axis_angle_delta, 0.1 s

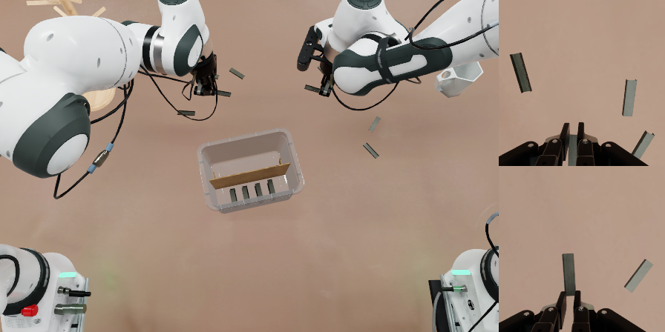R 510 -181 54, 1 7 -100, 94 -34 -1, 13. L 521 136 46, -2 -11 -99, 97 -25 1, 13. Camera -93 20 1037, 36 1 -93, -1 -100 -1

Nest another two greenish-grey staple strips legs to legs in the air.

right position: -2.2 2.6 4.7; rotation: 0.43 0.11 -0.90 8.3; gripper: 0.0
left position: -1.4 0.9 4.8; rotation: -0.85 -0.03 -0.53 14.1; gripper: 0.0
